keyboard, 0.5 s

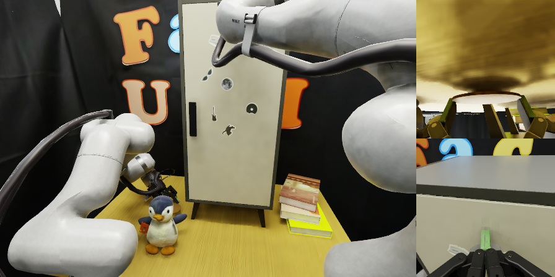R 84 -174 816, -9 17 98, 100 0 10, 0. L -181 683 953, 62 72 -32, 46 0 89, 87. Camera 704, 0 30 95, 100 0 0

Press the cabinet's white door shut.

R> d1 r2 w2 L> d28 f5 s6 e3 x12
